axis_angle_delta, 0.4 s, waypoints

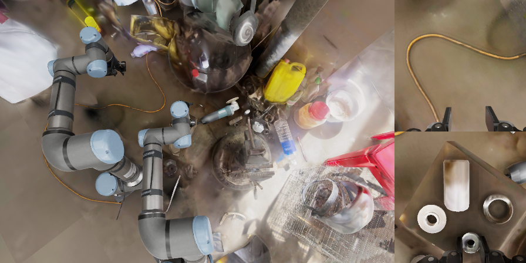R 488 268 234, 0 -1 -100, 85 -53 1, 23. L 379 718 332, 1 0 -100, -85 53 -1, 43. Camera 366 -6 1352, 14 18 -97, 79 -62 0

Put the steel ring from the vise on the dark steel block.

right position: 0.0 -0.1 2.7; rotation: 0.77 0.52 0.37 0.1; gripper: 3.8
left position: 0.0 0.0 0.1; rotation: 0.64 -0.27 -0.71 0.1; gripper: 4.2
